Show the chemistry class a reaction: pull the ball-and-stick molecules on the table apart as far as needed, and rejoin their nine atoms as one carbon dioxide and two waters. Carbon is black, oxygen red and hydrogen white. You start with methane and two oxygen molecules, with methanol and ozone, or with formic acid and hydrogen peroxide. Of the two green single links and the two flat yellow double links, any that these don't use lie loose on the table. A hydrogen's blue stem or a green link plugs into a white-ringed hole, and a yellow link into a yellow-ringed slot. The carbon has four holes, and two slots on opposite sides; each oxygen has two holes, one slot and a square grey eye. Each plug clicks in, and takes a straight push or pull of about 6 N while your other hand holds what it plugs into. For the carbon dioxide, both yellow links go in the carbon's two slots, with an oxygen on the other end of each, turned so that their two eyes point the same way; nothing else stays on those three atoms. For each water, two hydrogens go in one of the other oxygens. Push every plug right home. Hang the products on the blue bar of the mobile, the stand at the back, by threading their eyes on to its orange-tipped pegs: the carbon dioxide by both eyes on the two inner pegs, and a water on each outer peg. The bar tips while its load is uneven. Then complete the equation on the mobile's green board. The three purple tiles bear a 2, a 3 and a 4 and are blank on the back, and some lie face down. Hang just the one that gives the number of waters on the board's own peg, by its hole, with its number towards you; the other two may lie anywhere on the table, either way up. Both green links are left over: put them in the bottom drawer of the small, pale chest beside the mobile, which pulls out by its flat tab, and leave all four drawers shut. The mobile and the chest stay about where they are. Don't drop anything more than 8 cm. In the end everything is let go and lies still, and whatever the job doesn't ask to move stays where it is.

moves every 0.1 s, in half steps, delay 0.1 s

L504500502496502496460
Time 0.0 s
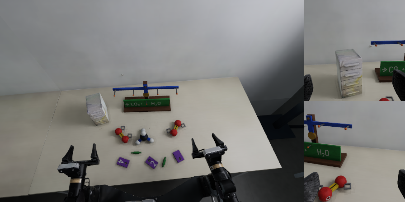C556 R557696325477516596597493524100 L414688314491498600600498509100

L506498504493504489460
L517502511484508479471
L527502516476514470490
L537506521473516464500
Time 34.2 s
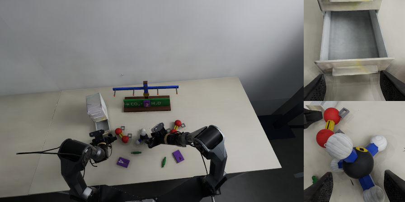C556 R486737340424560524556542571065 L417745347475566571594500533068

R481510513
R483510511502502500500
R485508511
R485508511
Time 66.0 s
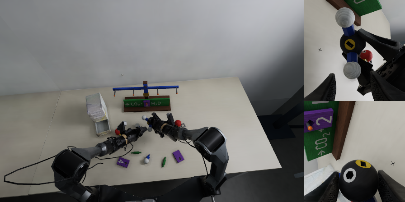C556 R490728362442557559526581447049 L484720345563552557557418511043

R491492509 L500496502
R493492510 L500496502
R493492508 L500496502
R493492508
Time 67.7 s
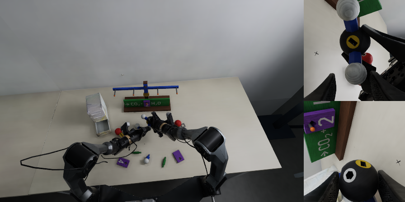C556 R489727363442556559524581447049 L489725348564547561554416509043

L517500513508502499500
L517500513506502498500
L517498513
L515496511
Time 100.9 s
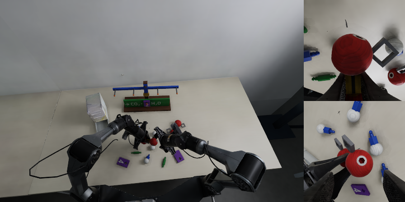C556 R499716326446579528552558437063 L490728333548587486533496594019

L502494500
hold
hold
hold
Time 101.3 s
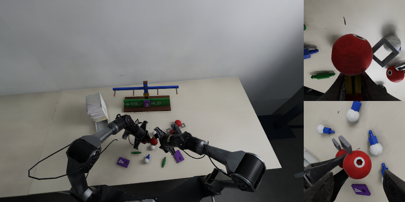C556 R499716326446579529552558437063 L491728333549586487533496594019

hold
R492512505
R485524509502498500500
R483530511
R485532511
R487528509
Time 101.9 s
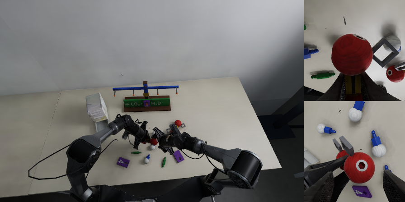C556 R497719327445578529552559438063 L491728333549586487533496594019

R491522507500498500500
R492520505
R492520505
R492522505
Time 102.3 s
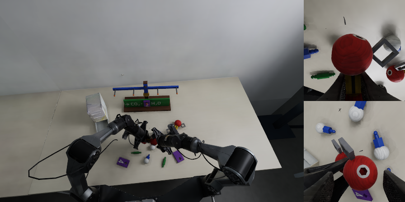C556 R495721328444578529552560439063 L491728333549586487533496594019

R494522506
R496516504
R498510502
R500508500
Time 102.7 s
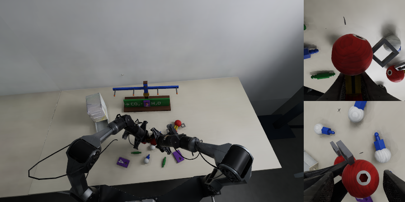C556 R494723329444578529552560439063 L491728333549586487533496594019

R500508500
R500508500
R500508500
R500506500
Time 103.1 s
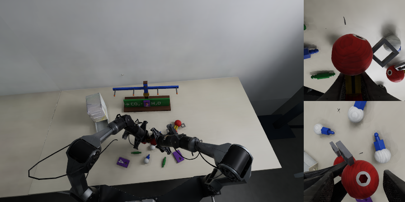C556 R494724329444578529552560439063 L491728333549586487533496594019

hold
hold
hold
R500498500500500500460
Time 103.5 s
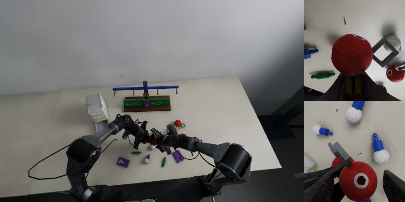C556 R494724329445578529552559439063 L491728333549586487533496594019

R500498500500500500460
R502500498500500500460 L492508505500498504490
R506500496498500500460 L483514509502498506490
R508500495498500498460 L479518510501498508490
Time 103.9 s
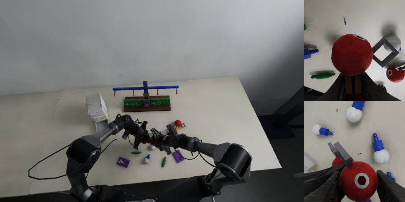C556 R494724329445578529552559439045 L491728333549586487533496594019

R508500495498500498460 L479518508501498508490
R509500491 L477522510499498508490
R511500491 L471524512501498508490
R513500489 L467526514501498510490
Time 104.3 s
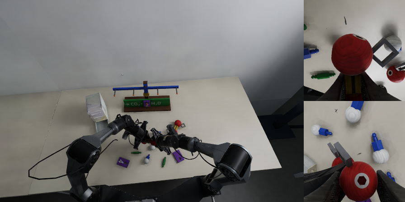C556 R494724329445578529552559438045 L491728333548586487533496594019

R515498489496498498490 L465530515501498510490
R515498489 L465530515501498510490
R515498489 L473524514501498508490
R515498491 L481520509500500506490
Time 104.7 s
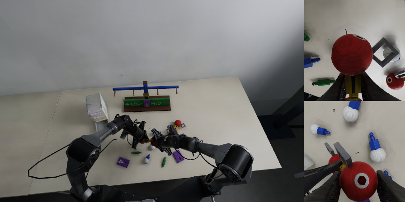C556 R496724327445579527553558438045 L487730335546588488532496595019

R512496495 L486518505
R510496497 L488516503
R508496499 L490514503
R508498499 L490514503
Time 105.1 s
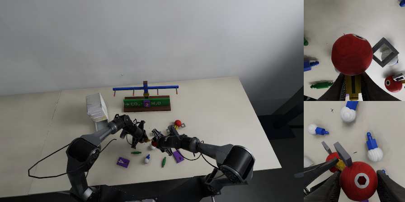C556 R496724327445579527553558438045 L487731336545588489531496595019

R506498498 L490514503
R506498498 L490512503
R504498498 L492510501
R504498498 L496506502
hold
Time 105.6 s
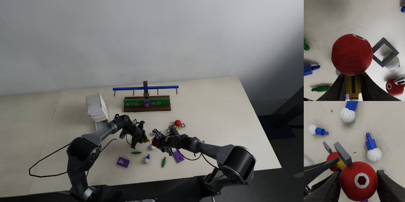C556 R497724327445579527553558438045 L485732336544589488532497595019

hold
hold
hold
L490504495502502506490
L481508490501504512490
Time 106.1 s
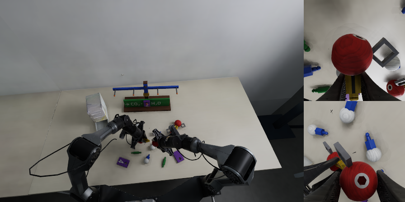C556 R497724327446579527553557438045 L485733336543589488532497595019

L459516485502508526490
L444520478503510534490
L431518479507512541490
L427512480511512543490
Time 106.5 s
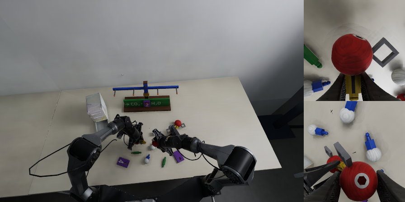C556 R497724327446579527553557438045 L478736334530595488537500593019

L427504488513512543490
L426500494517512543490
L425494504519512544490
L431490507519510540490
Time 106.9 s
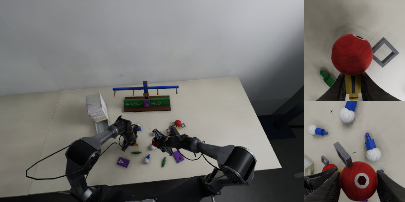C556 R497724327446579527553557438045 L466739333505600494544503590019

L451488506514506529490
L461494505512506523490
L465498505512506521490
L474498502509504517490
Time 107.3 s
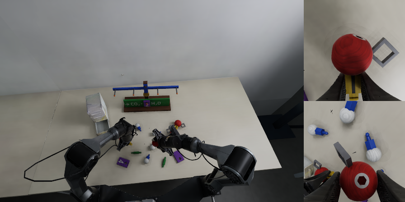C556 R497724327446579527553557438045 L457739335489599502549504587019

L486506503507502509490
L496512502
L500516498
L502518498
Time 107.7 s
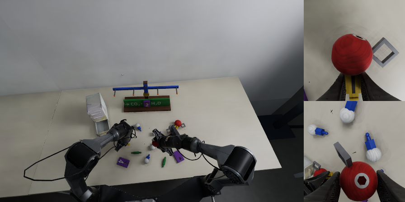C556 R497724327446579527553557438045 L454740335483598505550504587019

L500516496
L500516496
L500518496
L500516496
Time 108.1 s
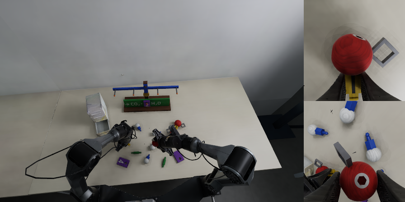C556 R497724327446579527553557438045 L454743335484599506550503587019

L500512496
L500506496
L500504496500498502515
L500502494500498502515
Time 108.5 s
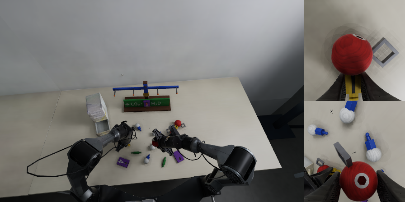C556 R497724327446579527553557438045 L454744336484598506550503587020

L500502494500500502512
L500502496
hold
hold
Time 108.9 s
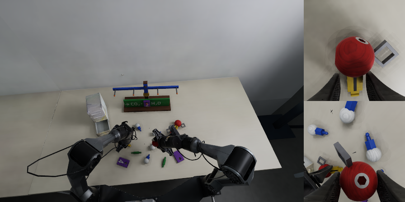C556 R497724327446579527553557438045 L454744335483598506550503587032

hold
L502484498
L506466498
L511444493502504500500
L519424491504508500500
L527438488506522502511
L529458486508532503511
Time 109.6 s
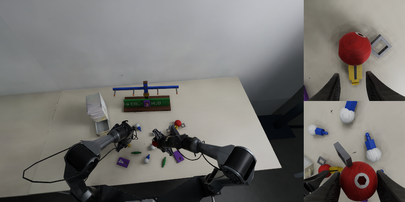C556 R497724327446579527553557438045 L456737334482598508552502585035

L531478484512542505506
L531488484514544505500
L533494483514546505500
L537494485514548503500
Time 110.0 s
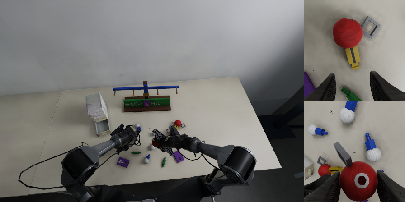C556 R497724327446579527553557438045 L461735330481597516568501573043

L537494483514550501500
L538494481514550501500
L538494479514550501500
L540492477512548501500
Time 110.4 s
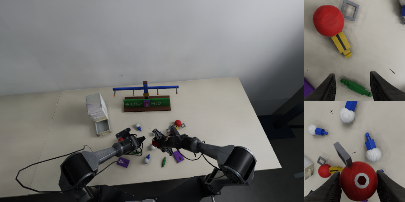C556 R497724327446579527553557438045 L466735325485595526585499552043

L540492475512548501500
L540492473512548501500
L538494471512550499500
L538494469510550499500
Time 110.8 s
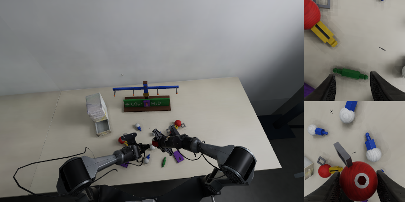C556 R497724327446579527553557438045 L472736319493593536597498525043

L539494465510550499500
L539494461510550499500
L539494459510550499500
L535494461508546499500
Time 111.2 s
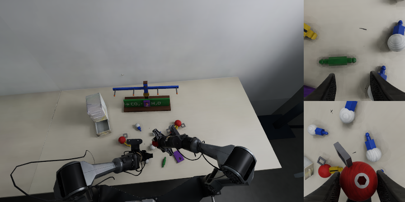C556 R497724327446579527553557438045 L476737313501592540600498501043

L526492472506534498500
L522492478504528498500
L520492479504524498500
L518492479504524498500
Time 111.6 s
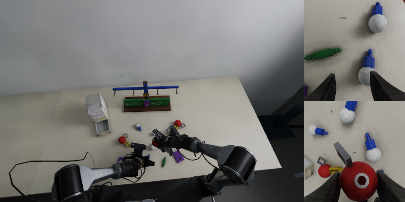C556 R497724327446579527553557438045 L479737308508591541598499482043

L515492481504522498500
L513492485504518496500
L513492487504516496500
L513492487504516496500
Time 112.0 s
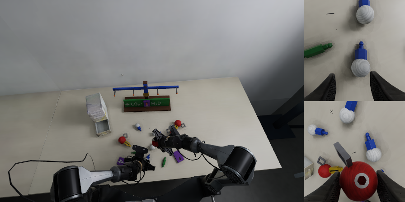C556 R497724327446579527553557438045 L481737304513590541596500471043

L513492487502516498500
L511492491502510498500
L508492495502506498500
L506492498
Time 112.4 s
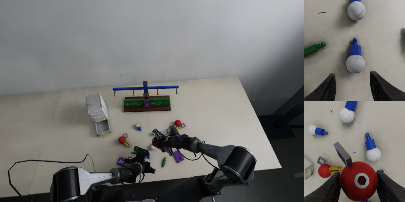C556 R497724327446579527553557438045 L482738303515590541594500465043

L504492500
L504492500
L504492500
L504492500
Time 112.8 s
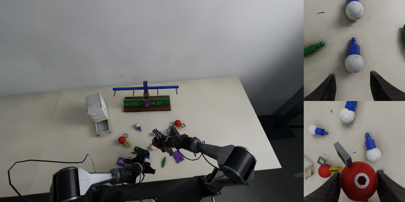C556 R497724327446579527553557438045 L482737302516590541593500464043

L502496500
L502498500
hold
L505514508
L509528515500502498500
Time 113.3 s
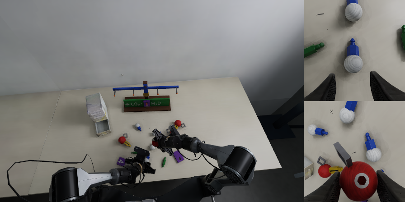C556 R497724327446579527553557438045 L482737302517590541593499464043

L511536517
L505532512
L501528512
L501526512
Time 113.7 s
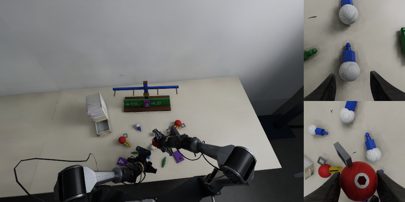C556 R497724327446579527553557438045 L485740304519589542592498462043

L499526512
L501524510
L501520510500498500500
L501520510
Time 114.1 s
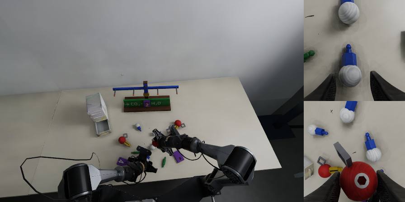C556 R497724327446579527553557438045 L485743305519589541592498462043

L501520512
L499518510
L497514508
L498510506
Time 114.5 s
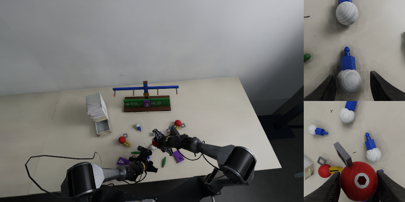C556 R497724327446579527553557438045 L486745306520589541592498461043

L496508504
L496506504
L496506504
L498506504
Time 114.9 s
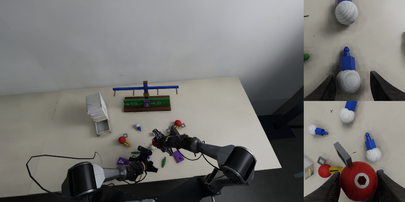C556 R497724327446579527553557438045 L486746306520589541592498461043

L498504502
hold
hold
L502498502500500500460
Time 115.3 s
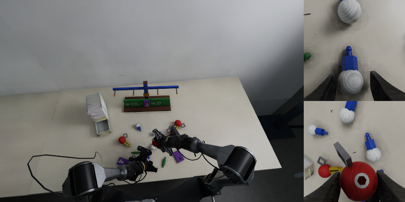C556 R497724327446579527553557438045 L486747306519589541593498462043

L502498502500500500460
L502498500500500500472
L500500500500500500472
L500500500500500500472
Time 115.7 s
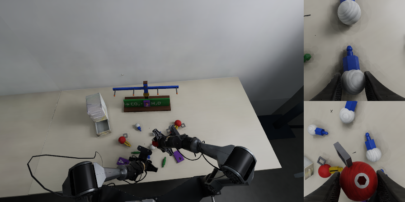C556 R497724327446579527553557438045 L486746307519589541593498462029

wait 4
R498504498496502500490 L500488500
R496506498494504500490 L500478502
R494514494486510499490 L502464498498498496490
R491522491480512496490 L502452498497496492490
R489526491478514496490 L506462494491494481490
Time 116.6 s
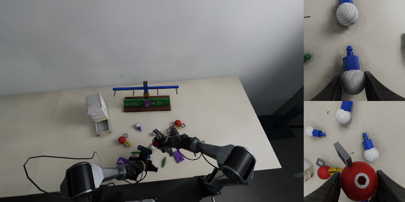C556 R498726326448581525550553432045 L486743306520590540593495463029

R487526491478516496490 L511474491486492473490
R487520493482512497490 L515484487483490465490
R488514495486510497490 L517488483481490458490
R490508497492504497490 L517484485483490457490
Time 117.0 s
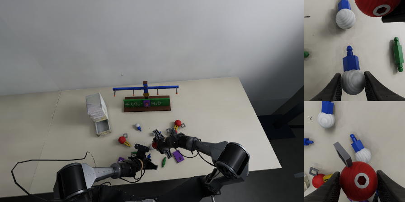C556 R497729325451585521545545423045 L488740305530589535593481468029

R490504497 L519480487483488457490
R490502499 L519474491483486455490
R490500499 L519468493485486455490
R492500499 L516462495487486455490
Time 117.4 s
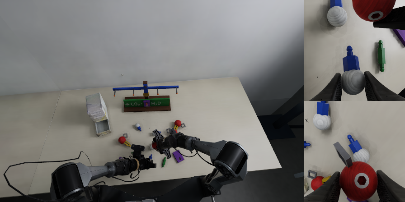C556 R497729325452586520544543421045 L491737304549582529587456478029

R492500499 L514458497487486455490
R494500500 L510456501489486457490
R496500500 L508458503491486461490
L506462502492488467490
